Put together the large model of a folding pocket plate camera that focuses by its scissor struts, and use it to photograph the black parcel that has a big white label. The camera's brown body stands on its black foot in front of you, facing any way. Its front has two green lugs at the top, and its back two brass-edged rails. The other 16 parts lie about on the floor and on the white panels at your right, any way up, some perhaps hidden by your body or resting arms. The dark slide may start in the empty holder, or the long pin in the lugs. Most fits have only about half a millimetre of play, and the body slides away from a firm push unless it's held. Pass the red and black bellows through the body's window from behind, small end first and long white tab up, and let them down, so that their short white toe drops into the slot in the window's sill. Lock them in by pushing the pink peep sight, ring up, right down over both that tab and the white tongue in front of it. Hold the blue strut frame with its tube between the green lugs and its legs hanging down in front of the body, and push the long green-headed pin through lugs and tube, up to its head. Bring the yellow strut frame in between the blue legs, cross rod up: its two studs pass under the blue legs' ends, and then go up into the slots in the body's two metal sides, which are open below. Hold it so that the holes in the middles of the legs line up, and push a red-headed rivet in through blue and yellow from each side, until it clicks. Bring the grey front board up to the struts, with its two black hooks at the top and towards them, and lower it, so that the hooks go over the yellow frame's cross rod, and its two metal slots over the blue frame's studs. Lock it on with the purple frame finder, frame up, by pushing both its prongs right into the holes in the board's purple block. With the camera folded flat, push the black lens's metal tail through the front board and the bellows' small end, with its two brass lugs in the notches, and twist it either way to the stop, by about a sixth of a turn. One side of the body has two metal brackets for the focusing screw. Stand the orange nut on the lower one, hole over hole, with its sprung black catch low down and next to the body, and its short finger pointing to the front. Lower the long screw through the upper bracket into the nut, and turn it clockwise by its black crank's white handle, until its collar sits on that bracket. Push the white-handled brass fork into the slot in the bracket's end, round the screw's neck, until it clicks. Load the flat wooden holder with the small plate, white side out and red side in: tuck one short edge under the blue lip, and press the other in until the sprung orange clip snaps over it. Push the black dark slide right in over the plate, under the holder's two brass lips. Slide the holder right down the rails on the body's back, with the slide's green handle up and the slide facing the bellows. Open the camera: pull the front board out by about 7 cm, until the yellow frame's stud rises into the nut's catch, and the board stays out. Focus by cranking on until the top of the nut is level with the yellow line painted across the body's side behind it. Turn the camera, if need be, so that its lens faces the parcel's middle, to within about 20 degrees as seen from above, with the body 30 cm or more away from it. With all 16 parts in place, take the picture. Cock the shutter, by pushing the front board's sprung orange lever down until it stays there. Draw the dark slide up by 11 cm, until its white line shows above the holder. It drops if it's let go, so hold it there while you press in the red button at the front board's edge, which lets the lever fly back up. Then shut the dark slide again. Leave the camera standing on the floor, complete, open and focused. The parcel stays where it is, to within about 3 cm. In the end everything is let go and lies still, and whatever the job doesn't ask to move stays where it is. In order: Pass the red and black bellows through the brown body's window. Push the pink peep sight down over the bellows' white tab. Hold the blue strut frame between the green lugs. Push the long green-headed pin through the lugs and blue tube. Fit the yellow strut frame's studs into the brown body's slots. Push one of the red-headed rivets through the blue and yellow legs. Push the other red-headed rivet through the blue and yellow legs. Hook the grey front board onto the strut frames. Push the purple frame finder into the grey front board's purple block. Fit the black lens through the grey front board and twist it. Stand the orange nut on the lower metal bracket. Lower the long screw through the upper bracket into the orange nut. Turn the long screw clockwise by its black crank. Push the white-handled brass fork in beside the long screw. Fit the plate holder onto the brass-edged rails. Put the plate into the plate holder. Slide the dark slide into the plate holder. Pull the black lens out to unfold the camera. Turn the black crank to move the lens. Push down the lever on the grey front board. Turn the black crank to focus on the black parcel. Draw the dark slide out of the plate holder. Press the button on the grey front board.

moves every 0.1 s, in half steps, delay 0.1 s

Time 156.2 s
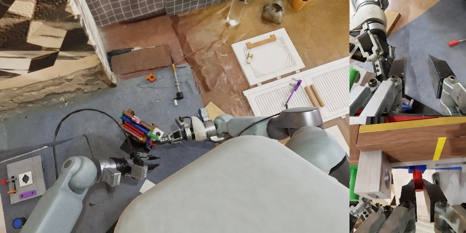C573 R476758300404498473499600495012e592687296 L484752282569571515477541412025e401669189

L526512495508530518500e511524537
L525512493508530518500e513524536
L524514495508528518500
L524514495506528517500
L525516493506528517500
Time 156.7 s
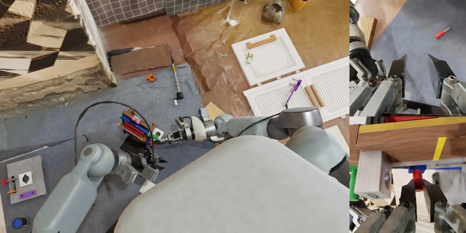C573 R476758300404498473499600495012e592687296 L490756279557582502447539425025e404674199

L522516494507528516500
L522516494507528516500
L517516496505522513500
L515514495504518510500
L510516496504518512500
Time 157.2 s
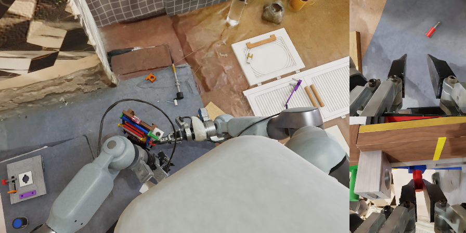C573 R476758300404498473499600495012e592687296 L495761277545589495427533441025e408678208

L514516497503518510500
L512516496503516510500
L509518495504516512500e503498536
L512518496504516510500e500494541
L510518497504516510500
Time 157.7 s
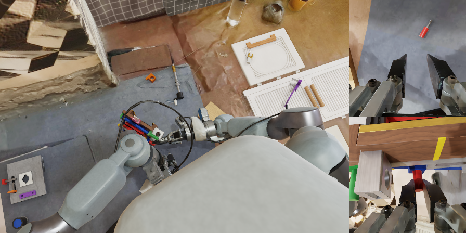C573 R476758300404498473499600495012e592687296 L498765276534593491415527454025e411680217

L513528495505522515500
L521536491505528519500
L526540489505532519500e529504566
L522540488505530519500e528498570
L506526496504518512500
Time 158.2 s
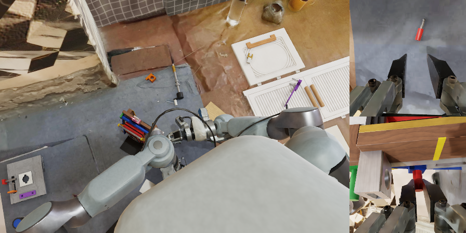C573 R476758300404498473499600495012e592687296 L504774274517598490404514478025e417682229

L507522494502516512500
L505526498503518514500
L516524493503518510500e523494548
L504516495501510507500e506484539
L498514499501508507500
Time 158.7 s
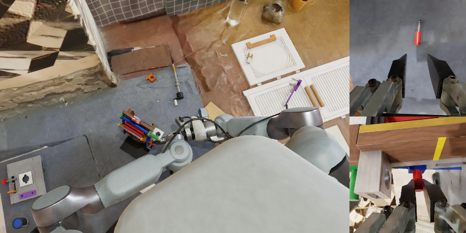C573 R476758300404498473499600495012e592687296 L506779272506599491401505491025e423682238

L504514500502508505500
L505514498501510507500
L506514496501510507500e516492530
L509514495500508504500e515490532
L503514499501508507500
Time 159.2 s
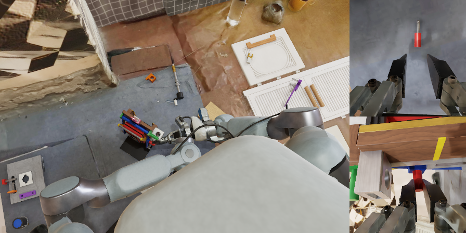C573 R476758300404498473499600495012e592687296 L508782271500600492400500500025e426681244

L499510502500506504500
L500504500
hold
hold
hold
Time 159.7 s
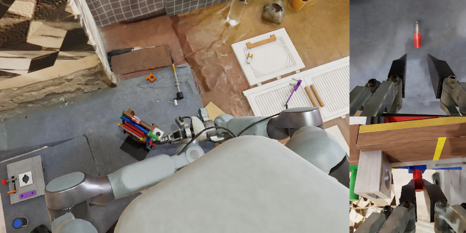C573 R476758300404498473499600495012e592687296 L508783271498600492400498503025e428681246

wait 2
L496524498
L495548496500496500500
L493562491
L496562488
L497548490
L499534491
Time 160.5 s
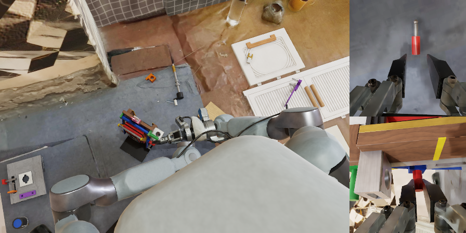C573 R476758300404498473499600495012e592687296 L506796271498600492400498501025e430683244

L502528494
L503526493e514518482
L502518494e511518479
L505510493
L501504498500498500475
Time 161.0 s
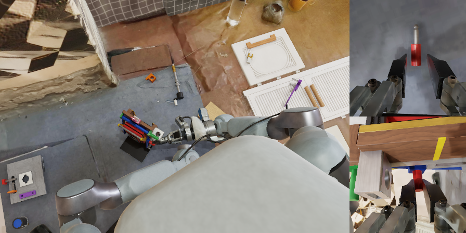C573 R476758300404498473499600495012e592687296 L507801270498600492400498501025e432686242

L501502498500498500475
L503500499500498500484
L503500499500500500489
L503500497500500500489
L503500497500500500489
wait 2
L503472499
L501442498
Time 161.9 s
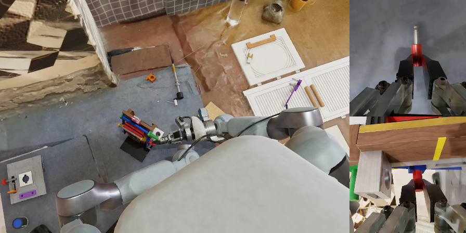C573 R476758300404498473499600495012e592687296 L506800269497600492400497500012e432686242

L505414504
L506400507
L508436507
L506476507
hold
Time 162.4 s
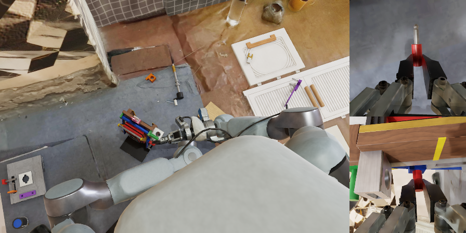C573 R476758300404498473499600495012e592687296 L507784270498600492400498500012e426682242

hold
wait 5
L488456508502498496490
L474410515503494493490
L471386529506494490490
L476384527505494489490e432422528
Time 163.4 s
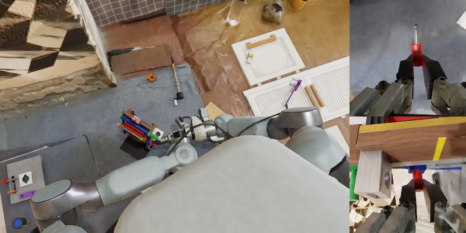C573 R476758300404498473499600495012e592687296 L502770272502600493400502497011e418676242

L474386526505494489490e432410535
L466388531507496492490
L461398527506494490490
L460404529507492488490e433410485
L448418533509490484490e427404468
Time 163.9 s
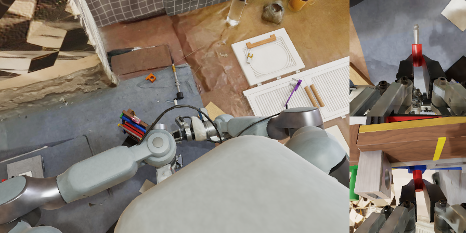C573 R476758300404498473499600495012e592687296 L493743277513599496401512490011e402658240

L438428535509490482490
L436450530507486483490
L441462532508486481490
L454474522506490485490
L449482524505488487490e476466438
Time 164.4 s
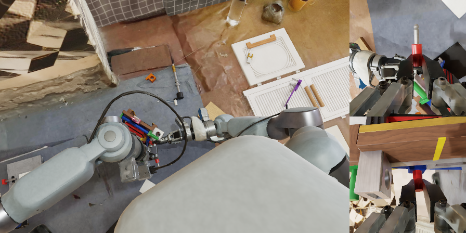C573 R476758300404498473499600495012e592687296 L479731284527596504406528481011e388643224

L442486526507488483490e477466430
L433492527506486485490
L435496527505486483490
L434498529506484481490
L426504528506482481490
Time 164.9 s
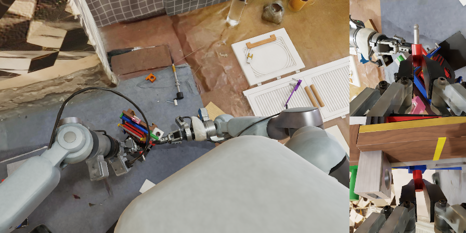C573 R476758300404498473499600495012e592687296 L465727291542590514414544474011e384636208

L428502527506484481490
L426504528506484481490e497478464
L426504528506484481490e493466480
L423504525505484483490
L422504527505484483490
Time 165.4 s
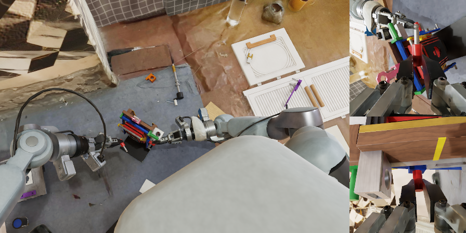C573 R476758300404498473499600495012e592687296 L449726298556578526429562467011e383631200

L423506525504484484490
L423516529504484484490
L432522535506484481490
L447524524503488486490
L456536528503488488490
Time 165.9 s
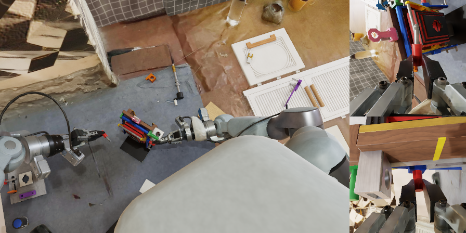C573 R476758300404498473499600495012e592687296 L433728306564567538445575463011e382625205

L468544541504488484490e504522558
L476540527502492490490e505510552
L485548520500494494490
L497554533501492492490
L504562532501492492490
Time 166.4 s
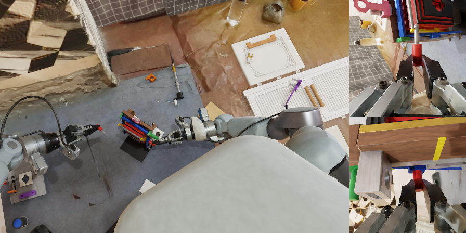C573 R476758300404498473499600495012e592687296 L430738315568558544456581462011e384630217

L507560531503494493490e518536561
L512562535502494494490e525538566
L514568529500496496490
L508550516
L505542515499496497490
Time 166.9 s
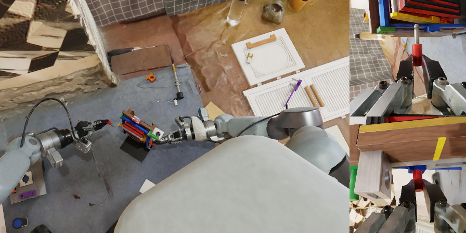C573 R476758300404498473499600495012e592687296 L434751322570553548463584462011e389641230

L504532521502496496490
L510532519502498496490e523524540
L505530513501498498490e522516537
L502528505500498500490
L500520506
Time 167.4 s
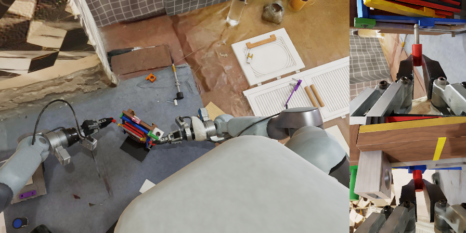C573 R476758300404498473499600495012e592687296 L435757327570550551466586462011e394647237

L505518504
L505514509499500497490
L506514507e515510526
L503516508501498498490e515508526
L502514501
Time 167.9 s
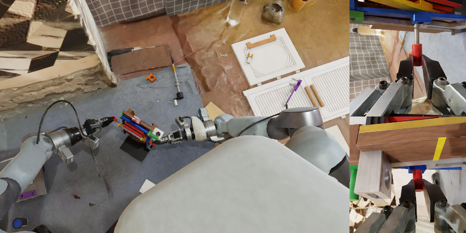C573 R476758300404498473499600495012e592687296 L437761329570549552468587462011e396650240

L497506501
L501504498
L503504499
L503504499
hold
hold
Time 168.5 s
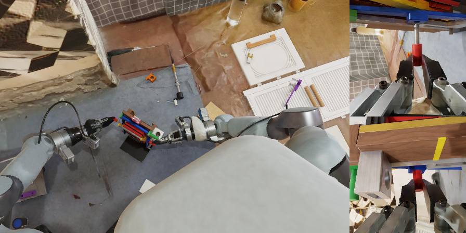C573 R476758300404498473499600495012e592687296 L436762329570549552468587462011e397650241

hold
L501500498502498501490
L499498497503496503490
L500498496501494503490
L500494500501494503490
L502494501503494503490
L502494501503494503490e492482499
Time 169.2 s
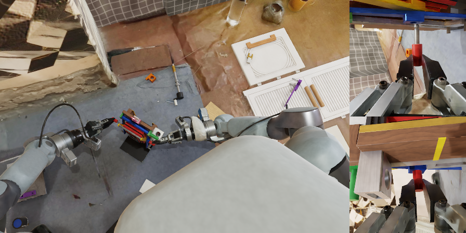C573 R476758300404498473499600495012e592687296 L436762328566550556467586462011e395648239

L503494499e496486505
L503498497
hold
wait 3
L502496501
L502494501
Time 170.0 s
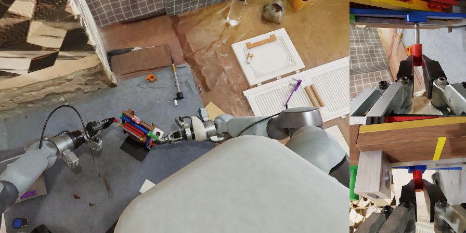C573 R476758300404498473499600495012e592687296 L436761328565550558467586462011e394646239

L502496501
hold
hold
hold
hold
hold
hold
L498502499
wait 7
L503502499
L503502499
L505502498
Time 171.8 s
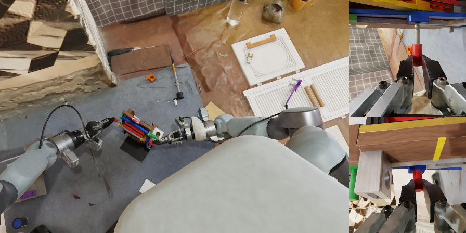C573 R476758300404498473499600495012e592687296 L436761328564550558467586462011e394646239

L505500498
L508500497
L507500494
L504500495
L506500496e503494510
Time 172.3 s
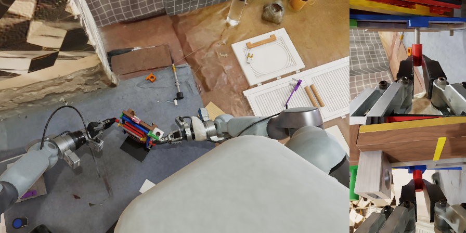C573 R476758300404498473499600495012e592687296 L438761328565550558467586462011e394646239

L506500496e502492512
L507502494
L504502495
L503500497
hold
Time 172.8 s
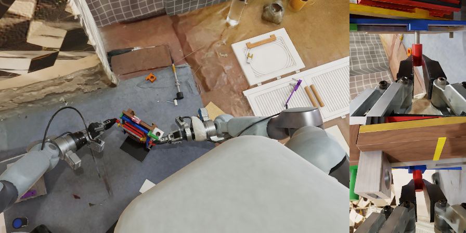C573 R476758300404498473499600495012e592687296 L438761327564550558467586462011e394645239

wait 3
L501502498
hold
L503502497
L503502497
L503502497
L503502497
L506502496
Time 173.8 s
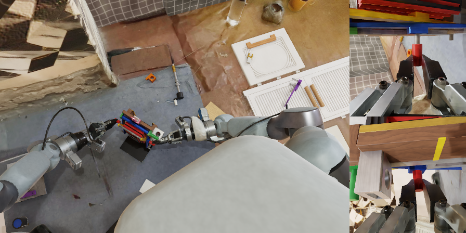C573 R476758300404498473499600495012e592687296 L439761327565550558467586462011e394645239

L507502494
L507502494
L507502494e503496508
L504502495e503496510
L504502495
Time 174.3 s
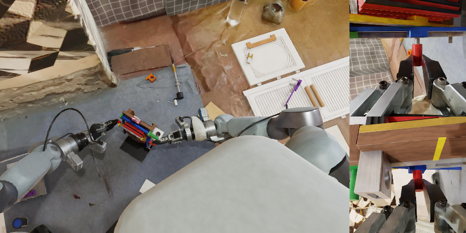C573 R476758300404498473499600495012e592687296 L440761326564550558467586462011e394644240

L503502497
L503502497
L503502497
L503502497
L503502497
L503502497
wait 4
L503500497
L507500494
L509500493
L510500491
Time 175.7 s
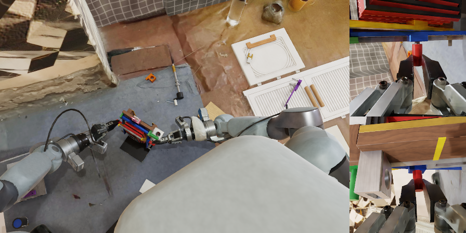C573 R476758300404498473499600495012e592687296 L441761325564550558467587462011e394644240

L506500496
L506500496
L504500495
L504500495
L506500496
L506500496
L504500495
L504500495
L506500496
L506500496
L504500495
L504500495
L506500496
L506500496
L504500495
R500500500500500500514 L503500497498502499514
R500500500500500500513 L503500499498502499513
R520502504500500500510 L502500501500502500510
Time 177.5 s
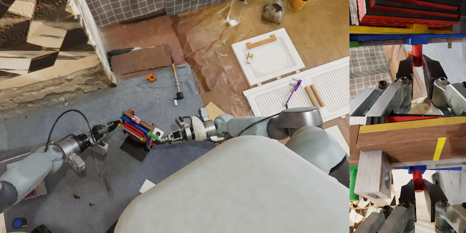C573 R476758301404498473499600496021e593687296 L442762324565551557467586461020e393643239

R539502505 L495496507
R562508508500502500517 L479486494
R574508504498506499517 L464476481
R559510498499504497512 L465476486
R538506492498510499500 L457480483500500504540
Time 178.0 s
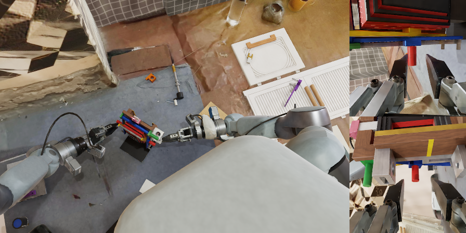C573 R489760303403498477499600496039e598685294 L438760320565551557466586461022e391640237

R521502487499516502500 L447480472499502508540
R523506475498516499500 L433482468500500511539
R520504478498516499500 L435494474498502514520
R519502480499518502500 L435506474496504520509
R519504475499520502500 L431510474497506523500
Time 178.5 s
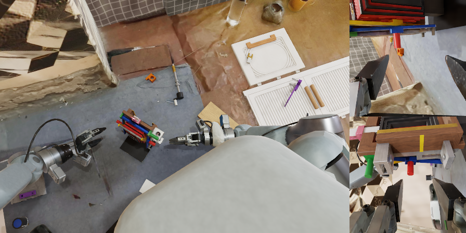C573 R494761301400498493498600497039e604684288 L424760311560560552455580460071e388634232

R513502479497512501500 L453502487500502515500
R501498483 L453504487498502514500
R497494497 L442508478497504518500
R498496495 L429510473497504523500
R498498495 L450504486499502517500
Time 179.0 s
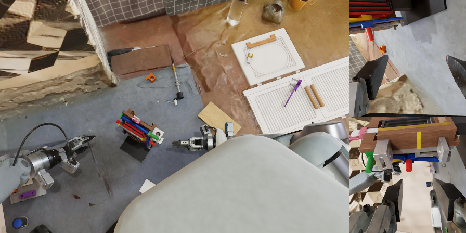C573 R495761299400498499498600496039e606684284 L411764304552571547440570460071e386629230

R498498495 L453504487498504514500
R498498495 L444508477497506518500
R498498495 L428512475496504524500e491486479
R498498495 L449504488500502515500e493492480
R498498495 L456500491501502513500
